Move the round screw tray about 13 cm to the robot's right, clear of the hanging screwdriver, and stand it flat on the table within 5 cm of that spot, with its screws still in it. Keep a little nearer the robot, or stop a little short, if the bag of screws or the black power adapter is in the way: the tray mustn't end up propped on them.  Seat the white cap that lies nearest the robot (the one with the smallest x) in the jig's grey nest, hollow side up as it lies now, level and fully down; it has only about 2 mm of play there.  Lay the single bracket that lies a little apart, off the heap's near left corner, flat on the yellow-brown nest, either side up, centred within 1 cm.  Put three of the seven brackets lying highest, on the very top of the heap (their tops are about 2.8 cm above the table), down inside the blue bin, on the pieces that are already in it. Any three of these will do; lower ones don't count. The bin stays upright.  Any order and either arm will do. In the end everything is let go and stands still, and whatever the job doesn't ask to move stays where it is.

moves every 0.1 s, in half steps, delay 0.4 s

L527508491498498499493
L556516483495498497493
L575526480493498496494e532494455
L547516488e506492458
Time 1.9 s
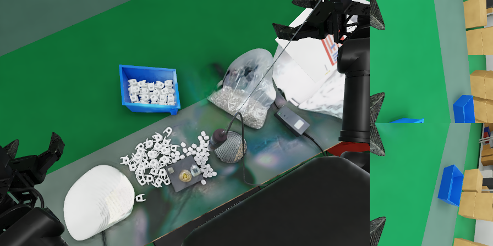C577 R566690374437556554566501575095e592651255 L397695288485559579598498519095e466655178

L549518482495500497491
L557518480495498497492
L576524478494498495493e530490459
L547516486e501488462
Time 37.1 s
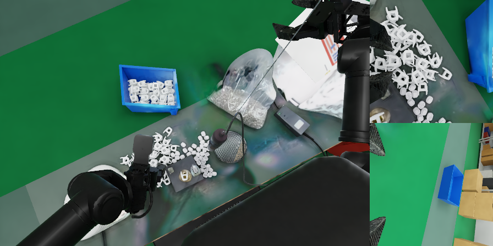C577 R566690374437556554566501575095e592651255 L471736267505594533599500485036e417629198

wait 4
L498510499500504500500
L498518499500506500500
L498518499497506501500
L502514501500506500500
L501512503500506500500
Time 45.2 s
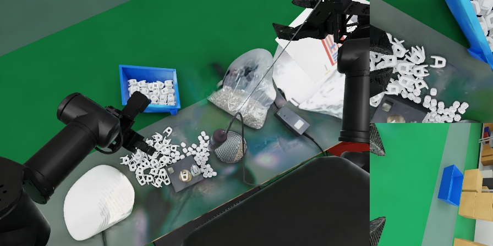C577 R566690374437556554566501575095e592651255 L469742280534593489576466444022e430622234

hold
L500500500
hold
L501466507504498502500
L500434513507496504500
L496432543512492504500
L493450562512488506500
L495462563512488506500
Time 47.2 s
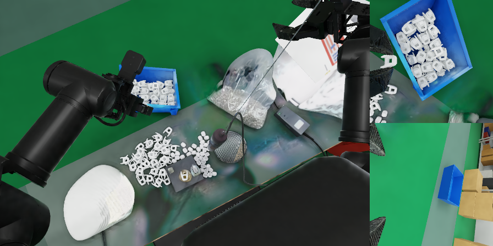C577 R566690374437556554566501575095e592651255 L466722312520596517589490455022e431618238

L496510543507494504500
L493524555509494505500
L501526552507494504500
L501518525
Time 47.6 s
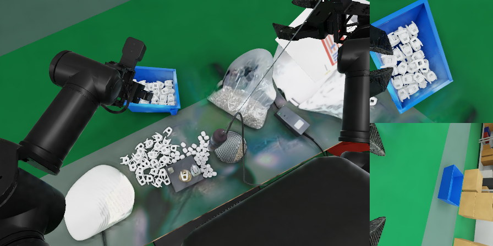C577 R566690374437556554566501575095e592651255 L466722323516596524591495459022e437618243

L499526506
L498534499
L501536494
L503528495
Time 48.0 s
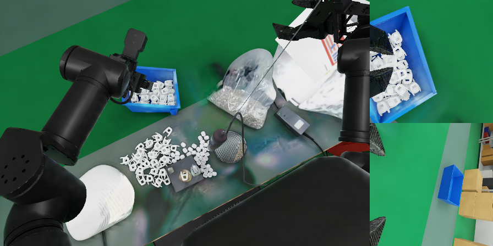C577 R566690374437556554566501575095e592651255 L465725333512595530593500463022e445618247

L502524496
L502520496
L502518496
L502514496
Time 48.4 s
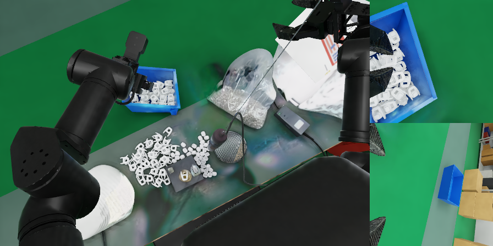C577 R566690374437556554566501575095e592651255 L464729334512595530593500463022e450619249

L502516496
L502518496
L502512496
L502506496
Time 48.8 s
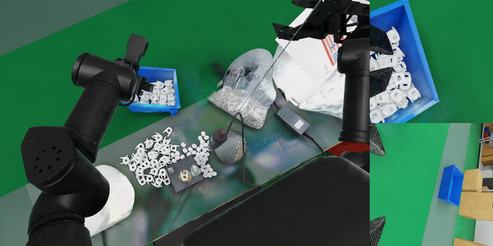C577 R566690374437556554566501575095e592651255 L464733334512595530593500463022e454620250

hold
L503502499
L503502499
hold
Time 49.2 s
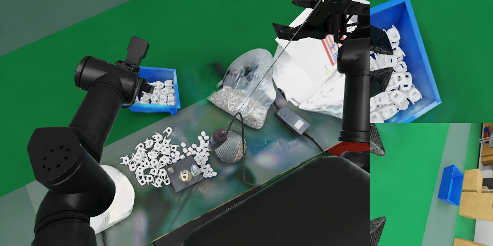C577 R566690374437556554566501575095e592651255 L464735334512595530593500463022e456621250

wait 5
L500502500500500500515
L500502500500500500515
L500500500500500500512
L500500500500500500505
hold
hold
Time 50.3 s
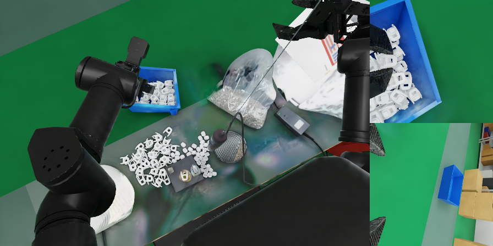C577 R566690374437556554566501575095e592651255 L464736334512595530593500463028e456621250

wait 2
L500468500
L500436500
L492428485500488500500
L489442463500476500500
L493472443497468496500
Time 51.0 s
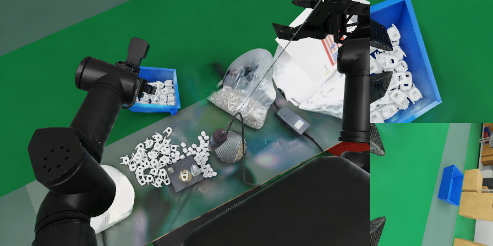C577 R566690374437556554566501575095e592651255 L465735333512595530593500463036e454621249

L496494433497466496500
L496504428497466496500
L497506427496466496500
L494510423495464497500
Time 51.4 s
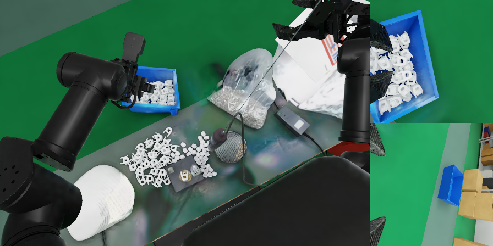C577 R566690374437556554566501575095e592651255 L464723329507595531597501475036e441621242

L494514423496464498500e500558417
L498512447496480498500e504540444
L500516446497482496500
L492514440498474499500
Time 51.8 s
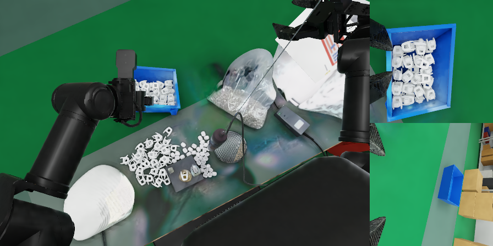C577 R566690374437556554566501575095e592651255 L462722315500595530600500500036e435630229

L493520438496478498500
L496522437496478498500
L491520433498472499500
L495522435496478498500
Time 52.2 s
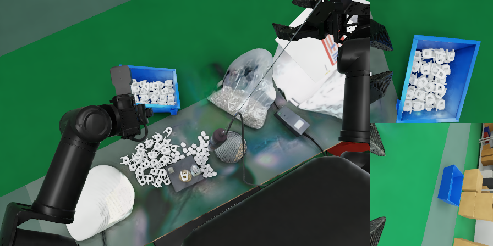C577 R566690374437556554566501575095e592651255 L461724304496596528598499519036e435638217

L497520440496480498500
L493516447497480501500
L496518446496482500500
L498514456498486499500
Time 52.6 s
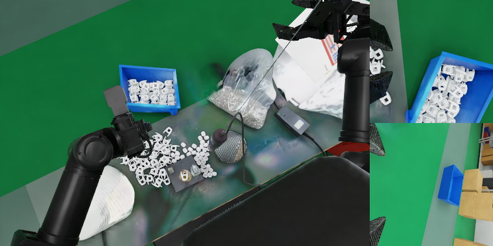C577 R566690374437556554566501575095e592651255 L460728292492596526593499536036e435643204

L497506476498492499500
L495510479497492501500e512508481
L495512484500488500500e516510481
L503516481498488499500
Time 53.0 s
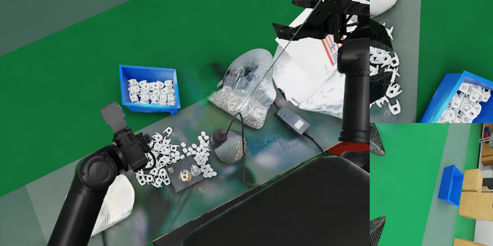C577 R566690374437556554566501575095e592651255 L459731283489597523588499548036e437645195

L501514485498492499500
L500510487498492499500
L498512486498490499500
L500512487500492500500
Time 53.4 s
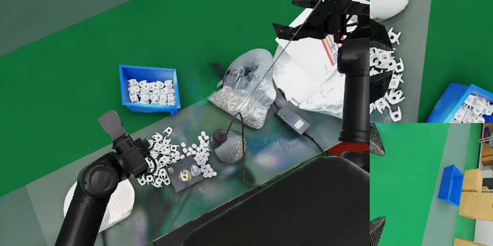C577 R566690374437556554566501575095e592651255 L458733279487597521584499554036e438647191

L501508489500494500500
L501504494
hold
hold
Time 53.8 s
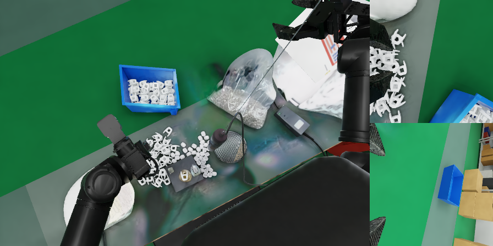C577 R566690374437556554566501575095e592651255 L458735277486597520581499559036e440647189

hold
L501510498
L501516498
L499518497
L501518498
L501516498
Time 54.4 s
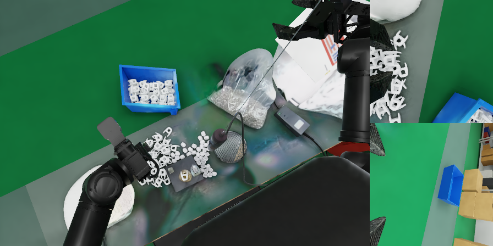C577 R566690374437556554566501575095e592651255 L458736276486597520579499561036e441648188

L500510500
L499508502
L499510502
L500508500
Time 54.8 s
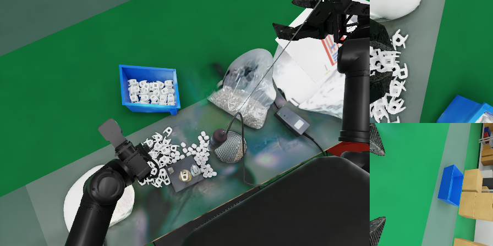C577 R566690374437556554566501575095e592651255 L458740275486597520579499561036e441648188

hold
L499500502499500502480
L499500502499500502480
L501498503500500500484
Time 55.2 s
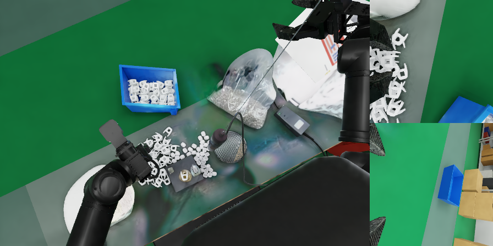C577 R566690374437556554566501575095e592651255 L458741275486597520579499561036e442648189

L499500502500500500493
L498500499500500500495
L498500499500500500495
L500500500500500500495
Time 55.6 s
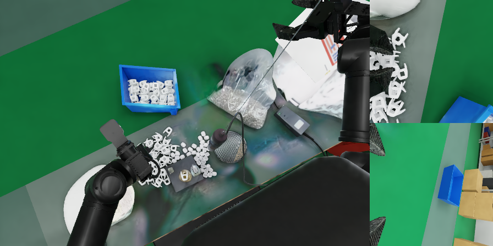C577 R566690374437556554566501575095e592651255 L458742275485597519579500561022e442648189

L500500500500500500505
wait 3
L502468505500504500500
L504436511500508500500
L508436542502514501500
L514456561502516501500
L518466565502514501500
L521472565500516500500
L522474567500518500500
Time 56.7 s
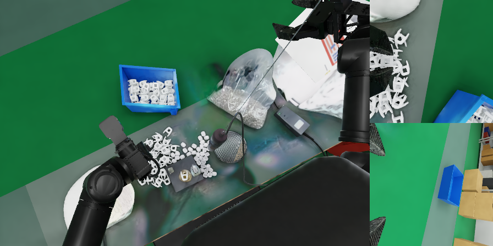C577 R566690374437556554566501575095e592651255 L459735277487597519582500558020e440648190

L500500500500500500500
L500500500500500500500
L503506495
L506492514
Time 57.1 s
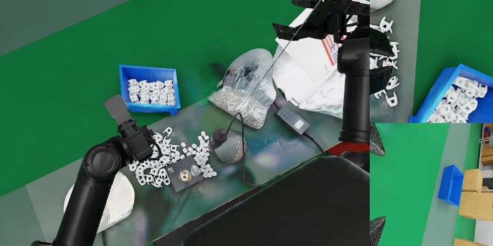C577 R566690374437556554566501575095e592651255 L462728289489597521588500548017e440647200

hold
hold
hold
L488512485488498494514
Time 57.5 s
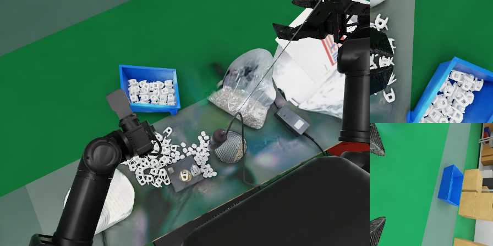C577 R566690374437556554566501575095e592651255 L463728290489597521588500547017e441646203

L474520471478496486512
L468514484486494493509
L474514489489496495510
L481522484486498493508
L478522486488496494506
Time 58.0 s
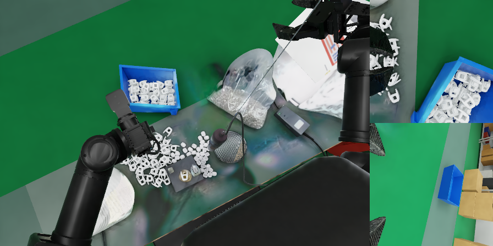C577 R566690374437556554566501575095e592651255 L463729287493599515588499547022e440646205

L488514494491496495500
L494512495493498496500
L496512498495500497500
L496514496495500497500
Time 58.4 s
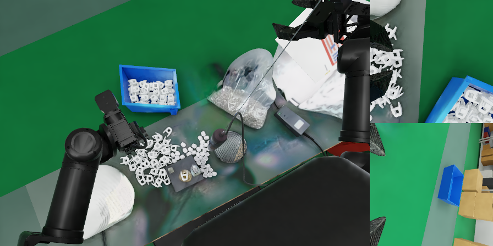C577 R566690374437556554566501575095e592651255 L458733284498600505587500549034e439644208

L496514496495498497500
L495512497495498497500
L497512496496498496500
L498508499
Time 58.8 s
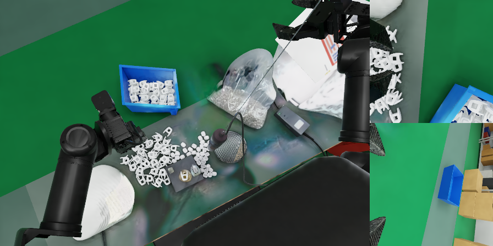C577 R566690374437556554566501575095e592651255 L456736283500600500586500550035e439643212

hold
hold
hold
hold
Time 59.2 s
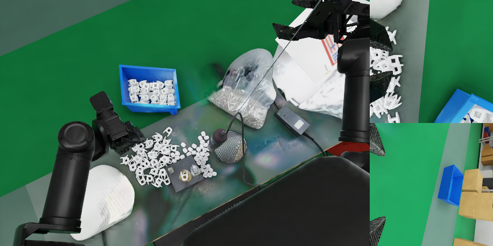C577 R566690374437556554566501575095e592651255 L455739282503600496586500552035e439642214

L501510498
L501518498
L501520498
L500516500499498502500
L498514499
L500512500
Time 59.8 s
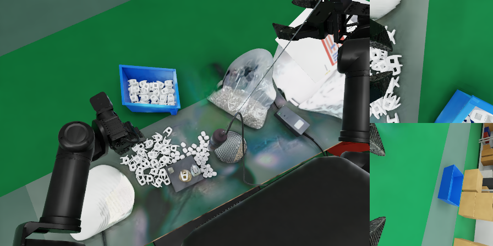C577 R566690374437556554566501575095e592651255 L455740282503600496586499551035e439642215

L500512500
L499512502
L499508502
hold
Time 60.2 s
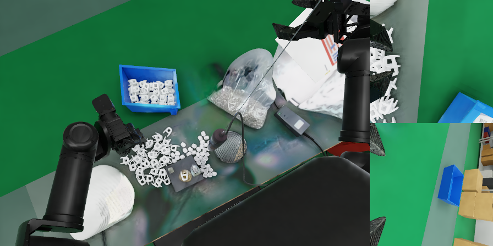C577 R566690374437556554566501575095e592651255 L456743281503600496586500552035e440642216

L499500502500498500478
L500500500500498500478
L500500500500498500483
L500500500500498500492
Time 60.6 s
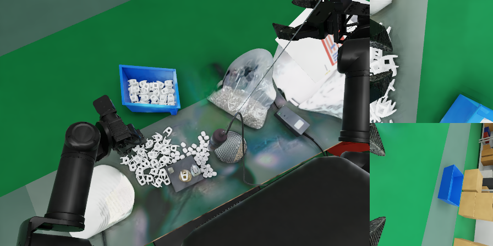C577 R566690374437556554566501575095e592651255 L456745281503600496586500552035e441642216

L500500500500500500492
L501500498500500500492
hold
hold
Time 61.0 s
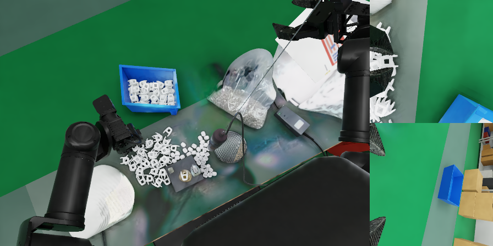C577 R566690374437556554566501575095e592651255 L455745281502600496585500552022e441642216

hold
hold
L501466503502502501490
L502434505504504500490
L513428536513512502490
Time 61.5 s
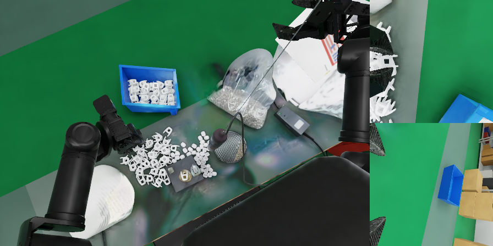C577 R566690374437556554566501575095e592651255 L456745281502600496585500552022e441642216

L524436559515518505490
L533448568515518505490
L532456570515518505490
L528462564513516505490
L530464565513516505490
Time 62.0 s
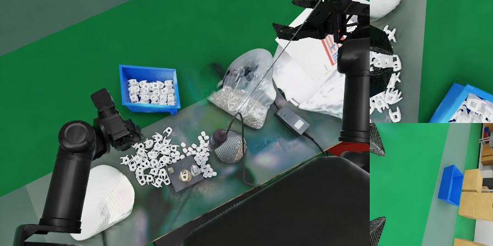C577 R566690374437556554566501575095e592651255 L457734285501600500588499548022e439642214

L529468566515516505490
L530472565513516505490
L532482565513516505490
L532488570513516505490
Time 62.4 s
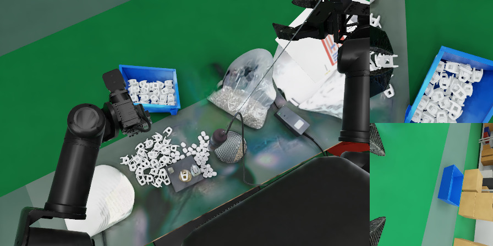C577 R566690374437556554566501575095e592651255 L463726298498599510593498538022e441640220

L533492568511516505490e515470550
L528502568512514506490e517468551
L523510565512514506490
L521516551509512505490
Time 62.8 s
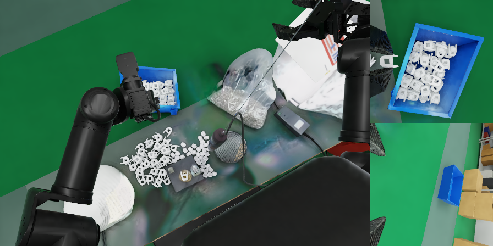C577 R566690374437556554566501575095e592651255 L469722311496598520596498527022e444637228

L512508533504508504490
L504518513
L499526506
L500530500
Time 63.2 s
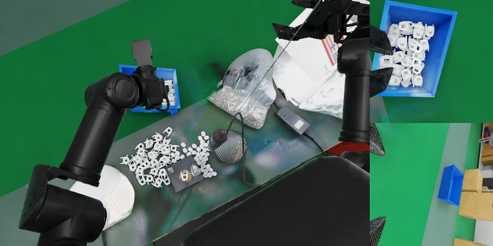C577 R566690374437556554566501575095e592651255 L475723324496596529598499517022e448632237

L501522503
L501518503
L500514504
L501514503e499492506
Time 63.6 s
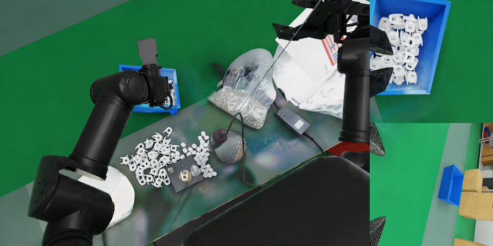C577 R566690374437556554566501575095e592651255 L476728327496595530599500515022e452631240

L501508503e496492504
L494508504
L496512503
L499508502
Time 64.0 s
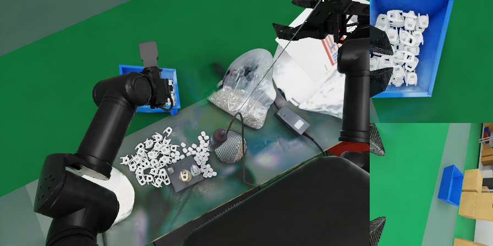C577 R566690374437556554566501575095e592651255 L477732327496595530599499515022e454631241

hold
hold
hold
hold
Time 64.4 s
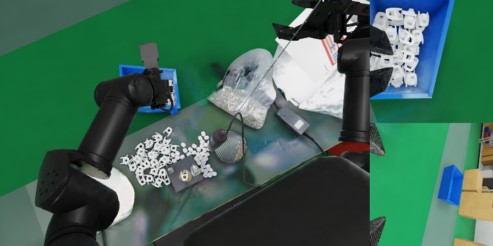C577 R566690374437556554566501575095e592651255 L477734327496595530599500515022e455630242

R497508483504486496495 L501498503503500499516
R496516469510470489495 L499498502503500499516
R502526461509466487491 L497472496500500500512
R502526461509468487493e562482493 L496442496499500502505
R502518474505480491500e550484494 L501452503
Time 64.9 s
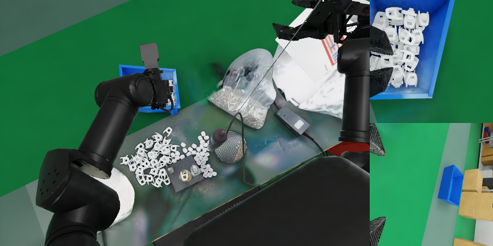C577 R566690374436555554564500576094e593650255 L477734328496595530599500515023e454630242

R506522471504478488494 L495452497505500498500
R499520466509472487495 L485440486
R502518474506480492500 L488456489
R503516477504482493494 L480470478509500500514
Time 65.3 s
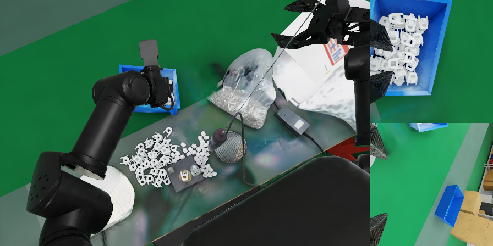C577 R565693367430556544546490588086e601648254 L477727327495595530599500515035e451630241

R500516473507476490495 L465474458514502503514
R501516476507478490500 L458478454513500502511e432510427
R502518474505478491493 L461478453513500500515e439504426
R499516470507476490495 L457476451515500501512
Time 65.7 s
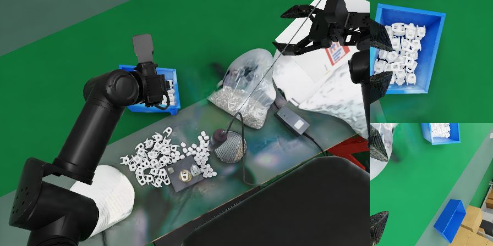C577 R565696363428559536533483593081e606646254 L475718326495595532599500515036e445630237

R499516475507478490500 L456480449513500502509
R500520469507474490494 L479488471509500500500
R498522463509468487495 L496496489
R498520463510466485491 L504498496
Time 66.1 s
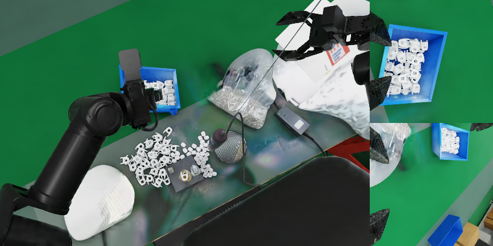C577 R564698357426562527514475596075e610644255 L466713317494590542599500515054e432633223

R498518463511464488494
R498520463511464488492
R497522465512466486494
R496520464512466486492
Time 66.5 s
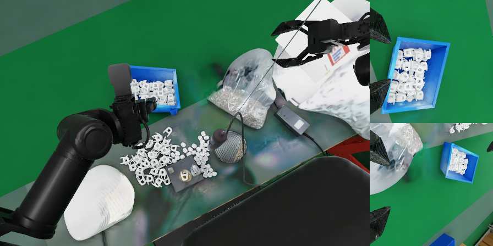C577 R563702350427566516492469595068e613642258 L462711312493588547599500515060e426633214

R496518464511466488494
R496518464511466488493
R493518465511466488495
R491518464511466488493
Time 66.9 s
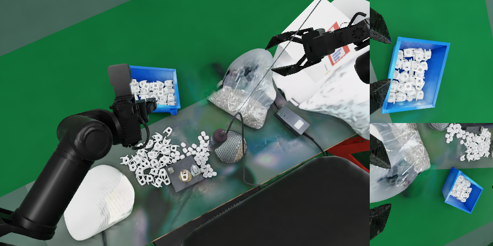C577 R562706342431572503465463586060e615639262 L462711312493588547599500515060e426633214

R493518465513466487495
R492518462513464487493
R490516461511464488495
R489516463511466488493
